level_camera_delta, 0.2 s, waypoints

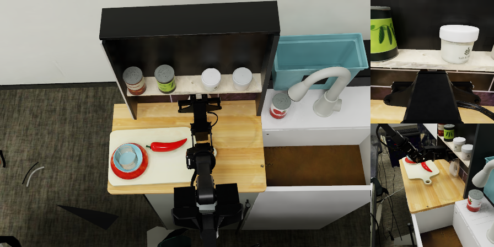R -25 836 436, -5 10 99, 100 -1 5, 13. Camera 937, -6 92 39, 100 7 0

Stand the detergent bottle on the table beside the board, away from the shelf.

R500495497500500500487
